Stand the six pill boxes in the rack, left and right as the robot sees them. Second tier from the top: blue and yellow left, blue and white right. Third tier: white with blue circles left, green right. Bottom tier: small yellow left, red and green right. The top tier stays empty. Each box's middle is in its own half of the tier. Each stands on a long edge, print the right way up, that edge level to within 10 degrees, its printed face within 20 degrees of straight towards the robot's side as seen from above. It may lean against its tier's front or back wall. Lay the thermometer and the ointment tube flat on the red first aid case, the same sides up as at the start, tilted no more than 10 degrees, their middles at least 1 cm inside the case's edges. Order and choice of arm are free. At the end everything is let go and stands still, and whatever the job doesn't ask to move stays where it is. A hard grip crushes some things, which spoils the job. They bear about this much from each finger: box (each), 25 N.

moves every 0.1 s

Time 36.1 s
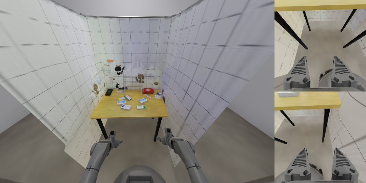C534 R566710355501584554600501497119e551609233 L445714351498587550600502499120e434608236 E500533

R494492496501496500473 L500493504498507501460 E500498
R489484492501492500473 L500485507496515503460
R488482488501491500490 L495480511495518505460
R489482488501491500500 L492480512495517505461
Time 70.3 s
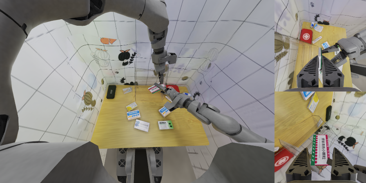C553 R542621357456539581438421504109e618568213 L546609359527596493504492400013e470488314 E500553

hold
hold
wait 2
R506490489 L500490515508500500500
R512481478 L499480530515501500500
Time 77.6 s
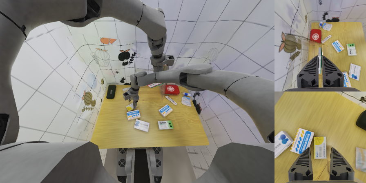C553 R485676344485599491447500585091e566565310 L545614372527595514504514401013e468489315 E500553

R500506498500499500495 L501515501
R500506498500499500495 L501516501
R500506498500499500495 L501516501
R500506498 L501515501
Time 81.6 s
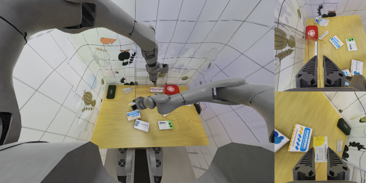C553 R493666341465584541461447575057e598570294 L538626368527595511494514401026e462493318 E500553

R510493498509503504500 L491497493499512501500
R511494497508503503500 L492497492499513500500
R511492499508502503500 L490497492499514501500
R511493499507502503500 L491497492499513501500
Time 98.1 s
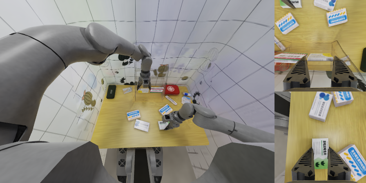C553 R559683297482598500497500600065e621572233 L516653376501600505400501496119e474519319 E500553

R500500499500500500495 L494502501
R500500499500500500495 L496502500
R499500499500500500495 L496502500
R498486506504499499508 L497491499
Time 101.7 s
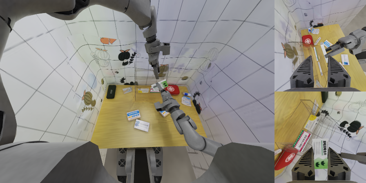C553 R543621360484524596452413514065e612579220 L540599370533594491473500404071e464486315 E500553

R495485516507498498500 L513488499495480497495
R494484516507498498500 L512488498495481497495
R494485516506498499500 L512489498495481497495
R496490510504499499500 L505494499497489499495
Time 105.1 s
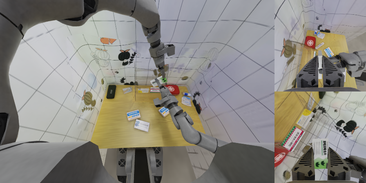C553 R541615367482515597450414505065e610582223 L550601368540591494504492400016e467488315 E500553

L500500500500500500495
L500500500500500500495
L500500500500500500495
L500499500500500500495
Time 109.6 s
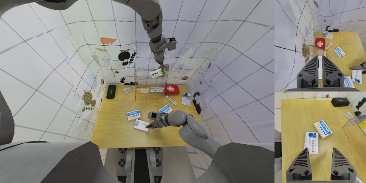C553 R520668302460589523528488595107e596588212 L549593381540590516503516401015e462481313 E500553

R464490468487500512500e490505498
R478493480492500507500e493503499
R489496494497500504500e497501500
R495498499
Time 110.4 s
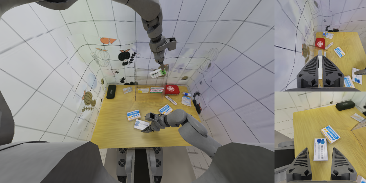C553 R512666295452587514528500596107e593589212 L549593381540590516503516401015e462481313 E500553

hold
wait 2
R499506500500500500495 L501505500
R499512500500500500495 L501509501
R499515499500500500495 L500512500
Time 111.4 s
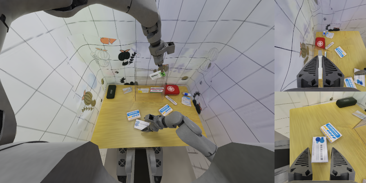C553 R512674297452587515529499596096e591590211 L550598382540590516503516401015e462484314 E500553

R498515497 L499517500
R498515497 L499517500
R498514497 L499516500
R499510497 L499517501
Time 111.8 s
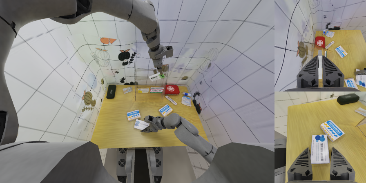C553 R512680296452587515529499596096e590590210 L550605382540590516503516401015e463488316 E500553

R498505497 L500517501
R498503498 L500517500
R498503498 L499517500
R499503498 L499516500
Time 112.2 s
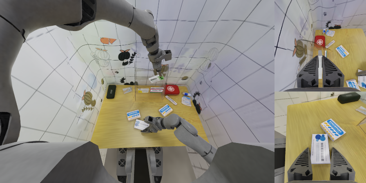C553 R512682296452587515529499596096e590591210 L550610383540590516503516401015e464491317 E500553

R499501499500499500495 L499516500
R499500499500499500495 L499517501
R499500499500500500495 L499517501
R499500499500500500495 L500517500
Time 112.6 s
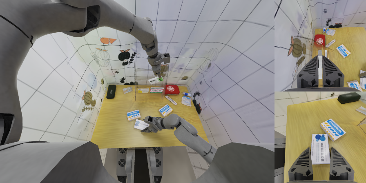C553 R512682296452586515529499596088e590591210 L550616383540590516503516401015e465495318 E500553

R499500498500500500495 L500516500
R499500499500500500495 L499513500
R500500499500500500495 L499510499
R500500499500500500495 L499506499499500500514
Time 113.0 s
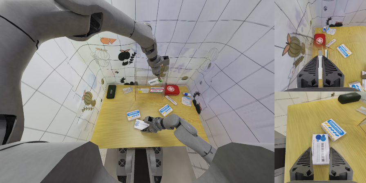C553 R511682296452586515528499596080e590591210 L550620384540590516503516401018e465498319 E500553

R500500500500500500495 L499503499500500500514
R500500500500500500495 L499502499500500500508
R500500500500500500495 L499502499
R500500500500500500495 L499501499
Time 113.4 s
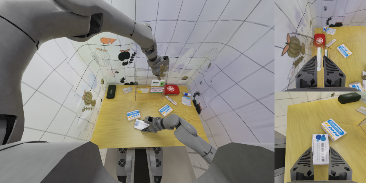C553 R511682296452586515528499596075e590591210 L550621384540590516503516401027e465498319 E500553

R500500500500500500495 L499502499
R500500500500500500495 L499501499
R501486507504499499508 L496492498
R502471514509499499500 L493483497
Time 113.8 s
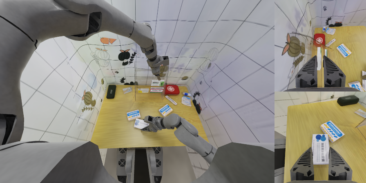C553 R511678298452586518528495596075e590590209 L549619383540590516503516401027e464497319 E500553

R504472516515499499500 L493481498
R506480515518499499500 L494484498
R503482511518498499500 L492485496499499500514
R503482512519498499500 L489484494499499500514
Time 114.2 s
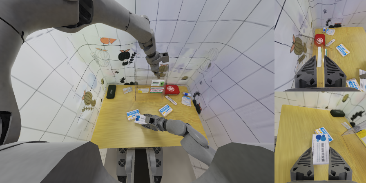C553 R512669306453579539527470592075e594583201 L546613382541590516503516401037e460492318 E500553

R504480516519498500500 L484482493498500501507
R504479517518498499500 L481480493497500503500
R504478520519498499500 L477479492496499504500
R504476522519498499500 L474479491495499505500
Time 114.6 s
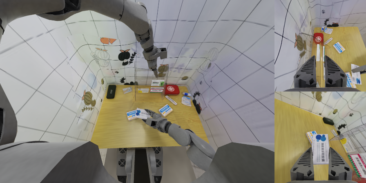C553 R514659315452565559525446580075e598577195 L539606379537592512502512401040e457485316 E500553

R506476524519498498500 L472478490494499506500
R505474527519498499500 L471476491494499506500
R505472530519498499500 L468473491494499506500
R506470533519498499500 L466472491495499507500
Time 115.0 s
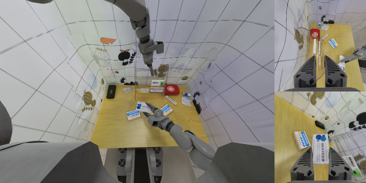C553 R516647327452548573523426563075e600575196 L527597374529596503502502400040e456478312 E500553

R506467537520498499500 L463470491495499507500
R506466540520498498500 L461469490495499506500
R506464542520499498500 L459468489495499506500
R507461545521499499500 L458467486494499506500
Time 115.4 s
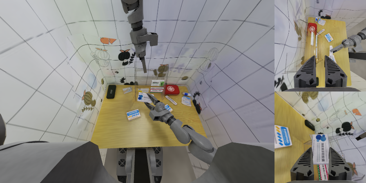C553 R518633342451526583520411540075e601579201 L511585369521598495503494400040e453471307 E500553

R504476527513499500500 L475478492497499504500
R501492510504499499500 L492491499
R499497502 L498498499
R499497502 L498500498
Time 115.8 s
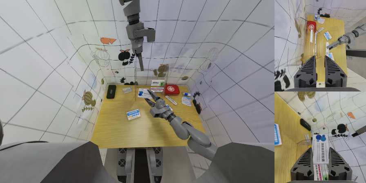C553 R519630346450521584520408535075e601581204 L507582369519598494503493400040e452469305 E500553

R501497502 L498500498
R501498502 L498499499
R501499502
hold
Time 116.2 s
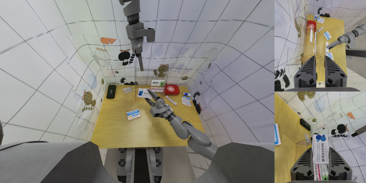C553 R519629347450521584519408534075e601581205 L507582368518598494503493400040e452469305 E500553

hold
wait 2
R503488513506500500500
R505477527512499500500
R504472532514499500500
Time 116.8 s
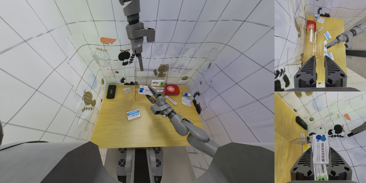C553 R521624354450512586518405524075e601583209 L507582368518598494503493400040e452468305 E500553

R503471533513499500500
R501471532513498501500
R501470532513498501500
R500482519507499500500
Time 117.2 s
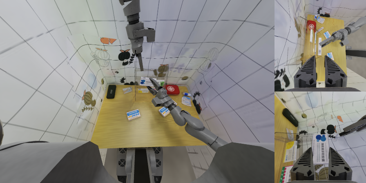C553 R523613366449498586518402508075e600588218 L507581368518598494504493400040e452468305 E500553

R498493506
R497499499
R497500498
R497500498
R497500498
R497500498
R498500499
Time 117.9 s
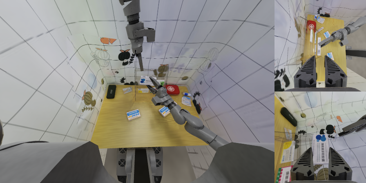C553 R523612367449497586518402507075e600589219 L507581368518598494504493400040e452468305 E500553

hold
hold
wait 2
L500506500
L500512500
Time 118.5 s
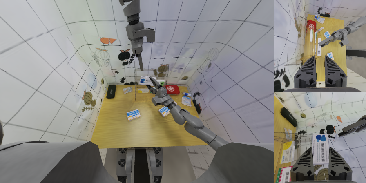C553 R522613367449497586518402507075e599589219 L507582369518598494504493400040e452469306 E500553

L500515500
L501516499
L502516499
L502515498
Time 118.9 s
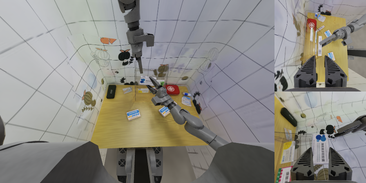C553 R522613367449497586518402507075e599589219 L506588369517598494504494400040e452471307 E500553

L503515497
L505516497
L505515497
L505515497
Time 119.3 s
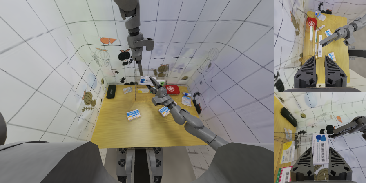C553 R522613367449497586518402507075e599589219 L506593369517598494504494400040e452473309 E500553

L506516496
L506516496
L506516496
L506516496
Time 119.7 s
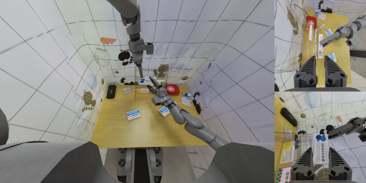C553 R522613367449497586518402507075e599589219 L507599369517598494504494400040e453476311 E500553

L506515496
L505509496499501498495
L504504497499501498495
L503502498499500499495
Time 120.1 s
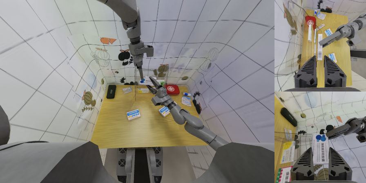C553 R522613367449497586518402507075e599589219 L508602368518598494503493400034e453478312 E500553

L502501498499500499495
L502501498499500499495
L502501498500500500495
L502500499500500500495
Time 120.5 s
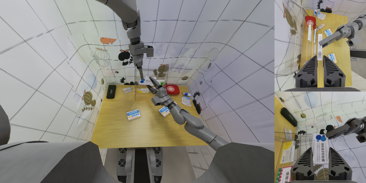C553 R522613367449497586518402507075e599589219 L508602368518598493503493400027e453478312 E500553

L502500499500500500495
L501500500500500500495
L501500500500500500495
L500500499500500500495
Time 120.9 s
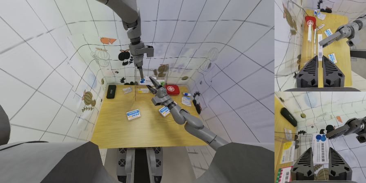C553 R522612367449497586518402507075e599589219 L509602368518598493503493400019e453478312 E500553

L500500499500500500495
L500500499500500500495
L500500499500500500495
R500499499500500500540 L500500499500500500508
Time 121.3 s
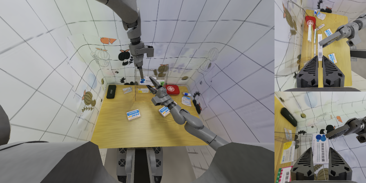C553 R522613367449497586518402507084e599589219 L509602368518598493503493400018e453478312 E500553

R500499499500500500540
R500499500500500500523
R500500500500500500505
hold
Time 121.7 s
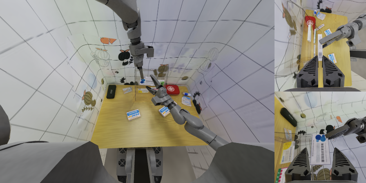C553 R522612367449497586518402507115e600588219 L509602368518598493503492400018e453478312 E500553

hold
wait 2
R505494493 L498493510505500503500
R509488486 L496487520509500507500
R510487483 L496484522511500509500
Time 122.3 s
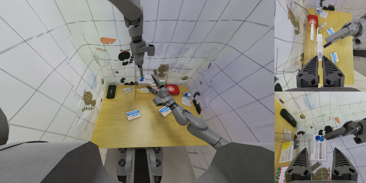C553 R524608364448496586518402506115e602586216 L508600372513599501504500400018e456476310 E500553

R511489483 L496484524512500509500
R510490484 L496486521511500508500
R509492485 L496487519509500507500
R506496492 L497492510505500504500
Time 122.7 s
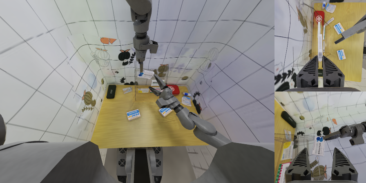C553 R527604358448496585518402506115e606581211 L507595380503599514504514401018e462473307 E500553

R503501497 L499496505
R503501501
R503500501
R503500501
R503500501
R502500501
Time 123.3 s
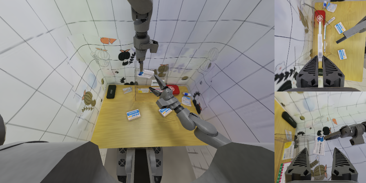C553 R527604358448497586518402507115e606580211 L507594380503599515503515401018e462472307 E500553

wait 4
R499501501e500501501
R494506504497499502500e499504505
R487513507494498504500e498507511
R478518509492497505500e497511518
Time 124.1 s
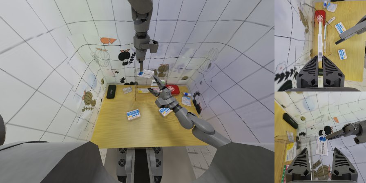C553 R526608359448499586521403512115e606581213 L506594381502599515503515401018e462472307 E500553

R469522511489496505500e496513524
R463526513487495505500e496514530
R457529512486493505500e495515536
R451531509484491505500e495514541
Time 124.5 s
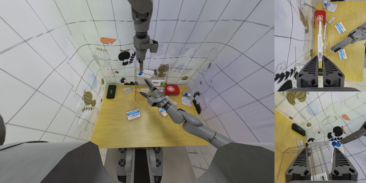C553 R510622362441512580527410534115e605586224 L506594381502599515503515401018e462472307 E500553

R446531504482489504500e496511546
R444532497482487502500e496508549
R446532490482485500500e497504552
R451533484481484498500e498500554
